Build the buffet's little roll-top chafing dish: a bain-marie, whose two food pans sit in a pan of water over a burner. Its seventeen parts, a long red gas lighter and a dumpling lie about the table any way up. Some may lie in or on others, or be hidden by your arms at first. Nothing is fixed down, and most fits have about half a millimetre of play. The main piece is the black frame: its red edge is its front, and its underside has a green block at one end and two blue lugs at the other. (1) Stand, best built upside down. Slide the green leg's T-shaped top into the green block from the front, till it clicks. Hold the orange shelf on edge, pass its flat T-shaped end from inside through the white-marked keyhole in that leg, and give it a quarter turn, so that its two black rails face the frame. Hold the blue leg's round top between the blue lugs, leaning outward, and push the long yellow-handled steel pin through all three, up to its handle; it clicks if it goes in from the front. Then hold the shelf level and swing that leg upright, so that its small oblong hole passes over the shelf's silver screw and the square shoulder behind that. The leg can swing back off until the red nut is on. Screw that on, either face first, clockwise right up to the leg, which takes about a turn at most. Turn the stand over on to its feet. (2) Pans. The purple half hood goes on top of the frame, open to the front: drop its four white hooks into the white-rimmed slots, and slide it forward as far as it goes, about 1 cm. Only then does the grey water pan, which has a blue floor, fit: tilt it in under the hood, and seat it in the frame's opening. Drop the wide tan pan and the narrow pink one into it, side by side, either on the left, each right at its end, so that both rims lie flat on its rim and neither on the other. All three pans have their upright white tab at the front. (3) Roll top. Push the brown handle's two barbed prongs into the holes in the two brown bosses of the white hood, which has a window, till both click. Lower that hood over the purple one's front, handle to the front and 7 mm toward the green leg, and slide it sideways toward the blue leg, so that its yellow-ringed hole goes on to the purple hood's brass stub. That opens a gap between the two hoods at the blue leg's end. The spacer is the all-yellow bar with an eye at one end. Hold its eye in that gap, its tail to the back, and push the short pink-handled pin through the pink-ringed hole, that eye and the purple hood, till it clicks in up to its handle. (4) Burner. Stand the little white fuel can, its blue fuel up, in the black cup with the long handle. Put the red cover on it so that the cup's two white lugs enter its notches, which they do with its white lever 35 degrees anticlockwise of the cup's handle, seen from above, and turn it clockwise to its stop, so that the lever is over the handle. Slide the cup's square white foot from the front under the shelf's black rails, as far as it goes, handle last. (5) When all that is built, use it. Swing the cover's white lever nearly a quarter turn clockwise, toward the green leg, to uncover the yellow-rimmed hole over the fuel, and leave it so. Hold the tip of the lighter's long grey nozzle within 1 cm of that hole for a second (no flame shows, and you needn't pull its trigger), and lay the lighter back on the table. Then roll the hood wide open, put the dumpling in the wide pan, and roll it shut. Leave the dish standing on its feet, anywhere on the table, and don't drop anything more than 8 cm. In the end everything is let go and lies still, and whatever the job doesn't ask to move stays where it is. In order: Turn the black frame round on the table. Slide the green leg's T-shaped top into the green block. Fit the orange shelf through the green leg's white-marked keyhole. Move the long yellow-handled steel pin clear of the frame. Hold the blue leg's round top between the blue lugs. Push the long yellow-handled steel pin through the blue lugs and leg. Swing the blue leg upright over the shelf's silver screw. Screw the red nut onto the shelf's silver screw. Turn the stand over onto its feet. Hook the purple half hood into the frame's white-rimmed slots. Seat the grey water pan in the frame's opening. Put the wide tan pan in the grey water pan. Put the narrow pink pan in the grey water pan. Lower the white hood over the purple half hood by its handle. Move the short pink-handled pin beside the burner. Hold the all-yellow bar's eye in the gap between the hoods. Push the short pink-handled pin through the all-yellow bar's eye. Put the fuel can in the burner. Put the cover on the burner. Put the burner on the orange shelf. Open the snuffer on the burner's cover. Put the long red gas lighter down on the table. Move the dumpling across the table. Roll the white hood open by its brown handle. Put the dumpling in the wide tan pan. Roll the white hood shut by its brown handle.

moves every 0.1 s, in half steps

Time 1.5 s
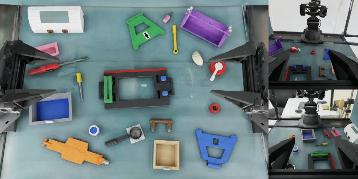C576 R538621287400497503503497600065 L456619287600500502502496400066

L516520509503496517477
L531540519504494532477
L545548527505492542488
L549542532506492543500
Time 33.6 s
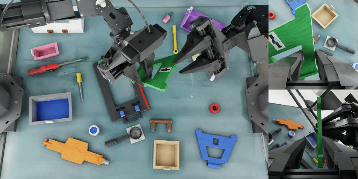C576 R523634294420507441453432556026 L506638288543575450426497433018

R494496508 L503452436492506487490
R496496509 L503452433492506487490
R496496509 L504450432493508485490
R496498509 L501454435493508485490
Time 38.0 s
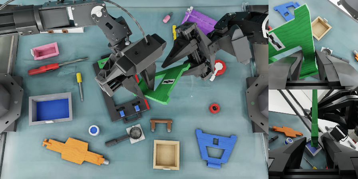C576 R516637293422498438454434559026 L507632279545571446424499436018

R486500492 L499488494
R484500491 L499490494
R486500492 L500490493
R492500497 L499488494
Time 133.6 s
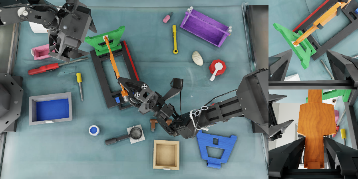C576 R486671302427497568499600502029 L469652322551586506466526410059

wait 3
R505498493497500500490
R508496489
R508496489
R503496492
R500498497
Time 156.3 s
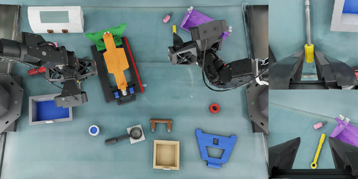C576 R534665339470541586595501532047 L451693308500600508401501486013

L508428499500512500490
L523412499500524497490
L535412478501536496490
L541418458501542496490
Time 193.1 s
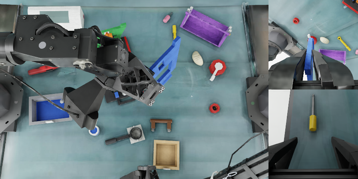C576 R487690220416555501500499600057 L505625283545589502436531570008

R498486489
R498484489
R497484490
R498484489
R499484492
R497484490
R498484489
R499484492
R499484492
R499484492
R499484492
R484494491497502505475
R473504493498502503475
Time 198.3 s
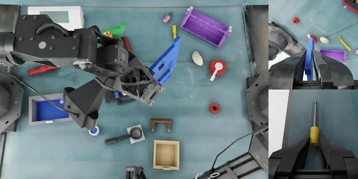C576 R478694219416554501500498600013 L505625283545589502436531570008

R535424527495496504490
R541436531498494503490
R549450542499494502490
R553458549499494502490
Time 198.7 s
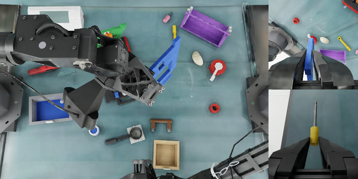C576 R485682224415553498497500600013 L505625283545589502436531570008

R559458556499494502490
R541472539
R540476540502494501490 L493510495508504506493
R548480550500494500490 L487520491516506511493
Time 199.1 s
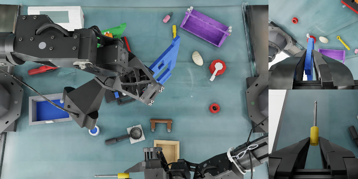C576 R492677232415552495494501600013 L504626284544590504436528571008

R554474562500494500490 L481526485521510515493
R538484546 L485522482515508510493
R540490548503494500490 L484524484515508513493
R548492553503492500490 L480530486519508515493
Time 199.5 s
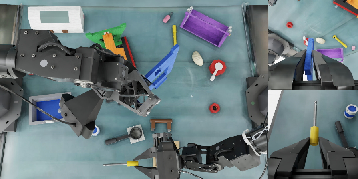C576 R498673240414551492491501600013 L502628282539591512438517577008

R552488568500492500490 L476534486522510518493
R538496551 L481528485515508513493
R538502551503496500490 L480528486517508514493
R544504555504494498490 L479532488520508517493
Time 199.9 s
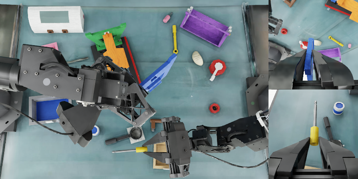C576 R504670249414550489488501599013 L500632280533592519441504580008

R550502569504492498490 L476536486523510519493
R537506552 L480528486517508514493
R537510555502494497490 L481528489517508514493
R542512559501492498490 L480532491520508517493
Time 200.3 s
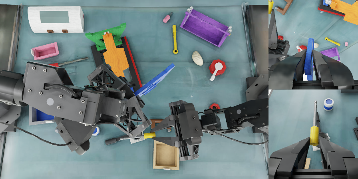C576 R510668259414549486485502599013 L497635277528592527444492583008

R546512574504494498490 L476534488523510519493
R534514553507494497490 L479526488517508514493
R533518550505492496490 L480528491519508515493
R539524556502492497490 L479530492520508517493
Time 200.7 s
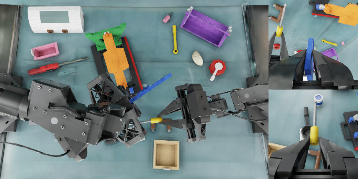C576 R515667270414548484482501598013 L495639275522591536449480583008

R540524575504492498490 L475534490525510520493
R530522551502494497490 L480526491519510515493
R528528547502492497490 L481526492520510514493
R530532551501490496490 L481530496521510515493
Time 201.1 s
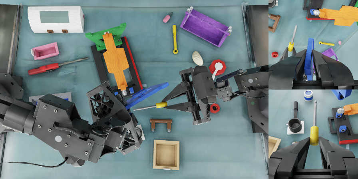C576 R519668281414547482478498598013 L492643274517588544454467583008

R533536572498492496490 L477534494525512520493
R526534550497496493490 L482526495519510515493
R521544544497494493490 L482526495519510515493
R515552545496492495490 L480530498523510516493
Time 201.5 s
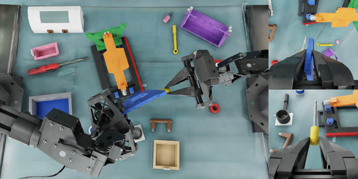C576 R521671291414547480475497597013 L490646272514585551460458581008

R513554565495494497490 L477536498525512520493
R498560562495496497490 L476538496528514522493
R486566551495494497490 L475542497533514523493
R485558531494494498490 L478534500528512519493
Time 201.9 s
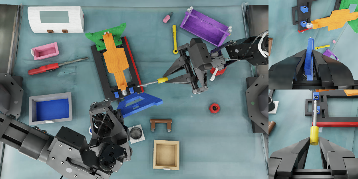C576 R521681303416548476471498596013 L487653271509577563471441575008

R492560514494498498490 L481542503528514522493
R499566504 L479548505532514525493
R503550495 L481558513526510518493
R503528495494502498490 L484560516516508511493
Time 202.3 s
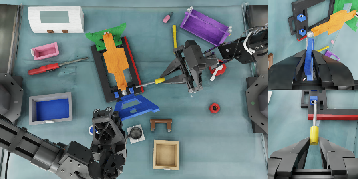C576 R520688304416548474470498595013 L485662272506569573482429568008

R503514495 L489540512510504507493
R503510495 L490534515507502505493
R505512496 L490536518505502503493
R506512495 L490538518505502503493
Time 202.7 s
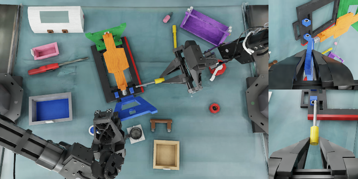C576 R520688304416547474470498595013 L484669273506568573483429568008

R506510495 L490526518505500506493
R503510495 L491520516505500503493
R503510495 L491520516505500503493
R506510495 L491520516505502503493
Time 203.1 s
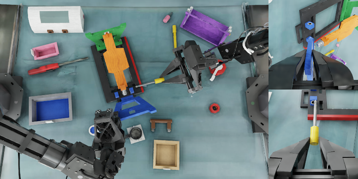C576 R520688304416547474470498595013 L484672274506568573483429568008

R506510495 L491520516507502505493
R506510495 L491518516505500503493
R506510495 L491518516504500505493
R506510495 L490516515505500506493
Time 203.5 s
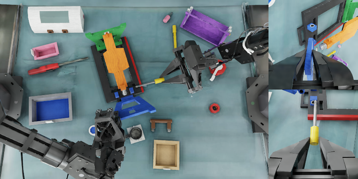C576 R520688304416547474470498595013 L484675274507568573483429568008

R506510495 L491512513507500505493
R505508496 L490506510505500503493
R505506496 L490502510505500503493
R505506496 L490502510505502503493
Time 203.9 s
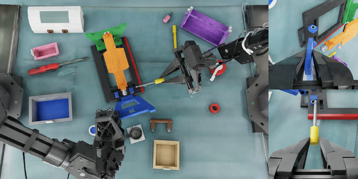C576 R520689304416547474470499596013 L484676275506568573483428568008

R505506496 L490502510504502505493
R505506496 L493500510505502503493
R505506496 L493498510505500503493
R505504496 L491498509505500503493
R505504496 L491498509505500503493
R505504496 L491498509505500503493
R505504496 L493500510
R505504496 L493500510505500503493
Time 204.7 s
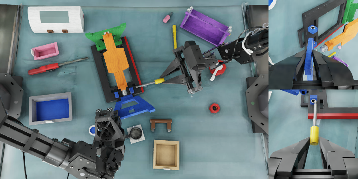C576 R520689304416547474471500596013 L484676275506567574483428567008

R502504497 L494500508
L494500508
L493500507
L494500508
L494500508
L494500508
L494500508
L494500508
L497500505
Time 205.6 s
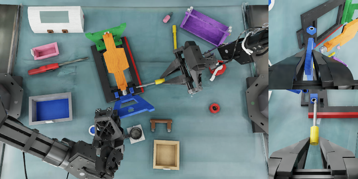C576 R520690304416547474471500596013 L483676276505567574483427566008

L498500503
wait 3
L498504506
L496510509499500502493
L496512512
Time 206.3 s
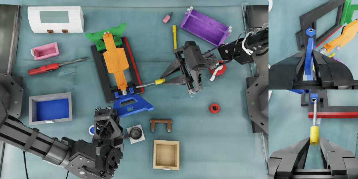C576 R520690304416547474471500596013 L483677277505566575484427566008

L498512513
L498508510
L497504508
L500502503
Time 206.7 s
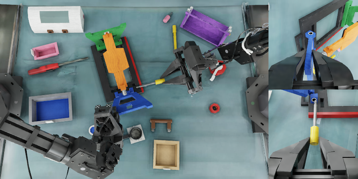C576 R520690304416547474471500596013 L482679279504566575485427566008

L503500500
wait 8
R498504499500496500490 L498502503498500499493
R495508497500494500490 L495506507497502498493
R490508500500492500490 L494508513
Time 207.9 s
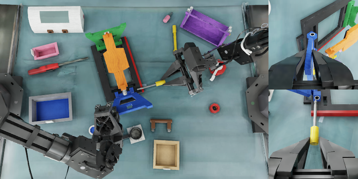C576 R521691303417548472468501595013 L482680279505567574485428567008

R489502505 L495502511
R490496508 L497496508
R491494509 L498494503
R491496509 L498494503
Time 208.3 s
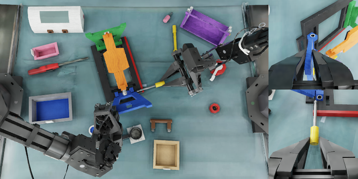C576 R520692302418548470466501594013 L482681280506567574485428567008

R493496510 L498494503
R491494509 L498494503
R490494510 L498494503
R491494509 L498494503
R493494510 L499496502
R493494510
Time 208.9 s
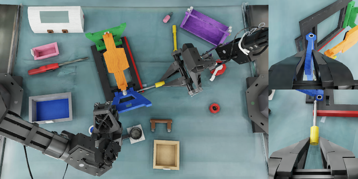C576 R520692302418548470466501594013 L482680280506568574484428567008

R493494510
R490494510
R491494509
R494496508
R495496507
R495496507
R495496507
R495496507
R494496508
R495496507
R495496507
R497498505
R497498505
R497498505
R497498505
R497498505
R499498504
R499498504
R499498504
hold
R498500503
R497500505
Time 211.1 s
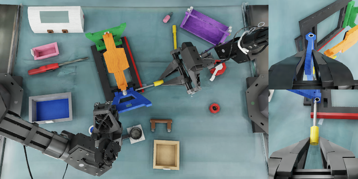C576 R519691303417548470466500594013 L482680280506567574484428567008

R497500505
hold
hold
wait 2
R502502501501502498490
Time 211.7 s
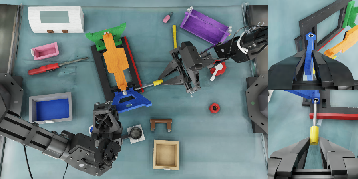C576 R519691304417548470467500594013 L482680280506567574484428567008

R503504502500504497490
hold
hold
R502502497
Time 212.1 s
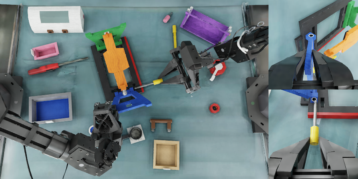C576 R519691304417548472468501595013 L482680280506567574484428567008

R502502497
R502500497
R503502495
R503500495
R503502495
R503502495
R503502495
R503502495
R503502495
R504502498
R505502493
R507500490500498500490
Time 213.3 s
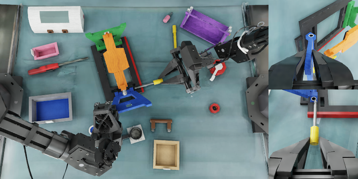C576 R519692304417548472469501595013 L482680280506567574484428567008

R504500491
R502498494
R502498494
R499498494
R499498494
R499498494
R499498494
R499498494
R499498494
R501498496
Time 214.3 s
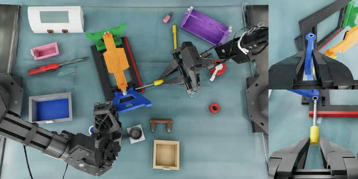C576 R519692304417548472468501595013 L482680280506567574484428567008

R501498496
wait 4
R493498500
R485498497
R483498496
R478496500
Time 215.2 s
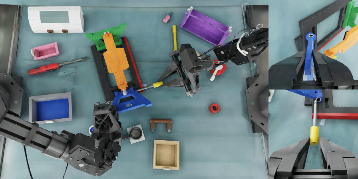C576 R518692302418549471467501594013 L482680280506567574484428567008

R478496504
R481496503
R482498502
R483496503
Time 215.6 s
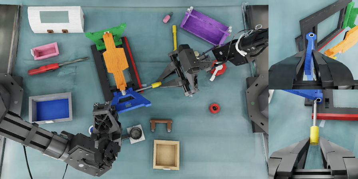C576 R517692302418549471467501595013 L481680280505567574484428567008

R484496506
R485496504
R485496504
R485496504
R485496504
R485496504
R486496502
R486494502
R487496501
R487496501
R487496501
R487496501
R487494501
R487494501
R487494501
R487494501
R488494504
R486494502
R492494504
R498494506
R500494507
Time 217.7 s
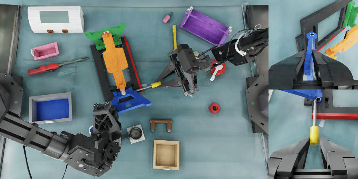C576 R517692302418549471468501595013 L481680280506568574484428567008

R501494506
R499494504
R497494505
R498494506
R497494505
R497494505
R499496504
R498494506
R498494506
R499496504
R499496504
R497494505
R498494506
R503494510
R508494513502502501490
R509494511
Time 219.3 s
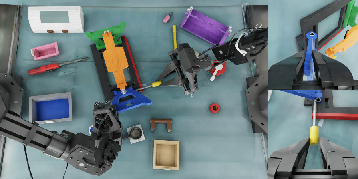C576 R518692303418549471467501594013 L482680280506567574484428567008

R509496509
R507498507 L498500496
R505498506 L498500496
R505498506 L498500496
R505498506 L498500496
R505498506 L498500496
R507500505 L498500496
R505498506 L498500496
R505498506 L498500496
R505498506 L498500496
R505498506 L498500496
R507498507 L498500496
R505498506 L498500496
R508498510501504498490
R510496514
R508498510
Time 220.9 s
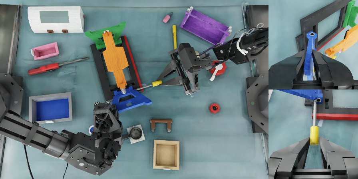C576 R518691303418549471467500594013 L482680281506567574484428567008

R504500505498502499490
R505500503
R505500503
R504500505
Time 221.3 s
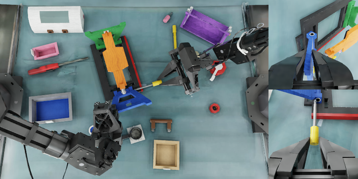C576 R518691303418549471467500595013 L482680280506567574484428567008

R504500505
R504500505
R504500505
R504500505
R504500505
R504500505
R504500505
R504500505
R504500505
R505500506
R504500505
R506502509
R505502513
R506502512
R505502513
R505502511
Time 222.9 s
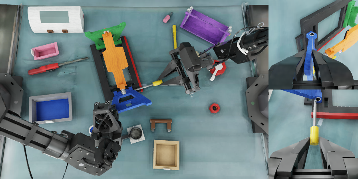C576 R518691303418549471467500594013 L481680280506567574484428567008

R505502511
R505502511
R504502512
R503502510
R503502510
R503502510
R503502510
R503502510
R503502510
R503502507
hold
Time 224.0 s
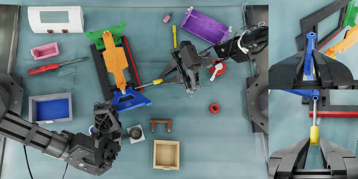C576 R519691304418549472468501595013 L481680280506567574484428567008

hold
hold
R494502498499502502490
R486502495
R484502491
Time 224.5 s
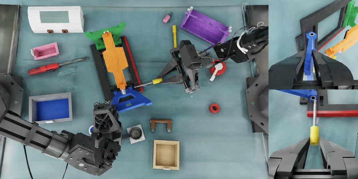C576 R518692305417549473470502596013 L481680280506567574484428567008

R485500490
R487498491
R486496495
R485498494
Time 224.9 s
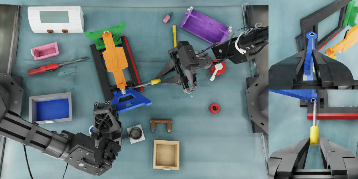C576 R517692304417549473470502595013 L481680280506567574484428567008

R481500492
R482498490
R485496490
R487494491
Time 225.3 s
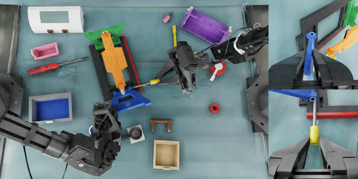C576 R516692305417549474470502596013 L481680280505567574484428567008

R487494491
R488494489
R488494489
R487494491
R488494489
R487494491
R487494491
R487494491
R487494491
R487494491
R487494491
R487494491
R490494490
R488494489
R488494489
R494494491
R499494494
R502494494
R501494496
R502494494
R500494493
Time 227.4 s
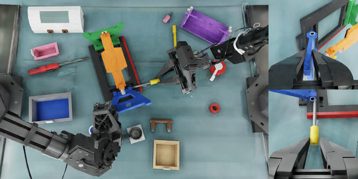C576 R516692305417549474470502596013 L481680280506568574484428567008

R500494493
R499494494
R499494494
R500494493
R500494493
R499494494
R499494494
R500494493
R499494494
R499494494
R505494496502496501490
R511492498503492500490
R512492501503492500490
R508492506
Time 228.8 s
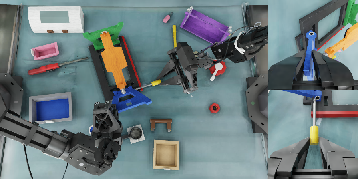C576 R517693304419550471467502594013 L482680281506567574484428567008

R504490505 L498502496
R500490507 L496502495
R500490507 L497502493
R500492507 L496502495
R501492506 L496502495
R500490507 L498500496
R500490507 L496502495
R500490507 L496502495
R500492507 L498502496
R500490507 L496502495
R500490507 L497502493
R500492507 L496502495
R501486513 L498502496
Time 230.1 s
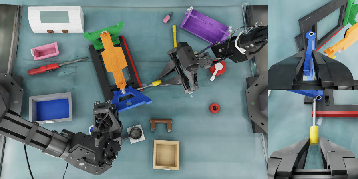C576 R518692303419551470466502594013 L482680281506567574484428567008

R501482516504502505490 L496502495
R500488510 L496502495
R499496502500500503490 L497500493
L498500496
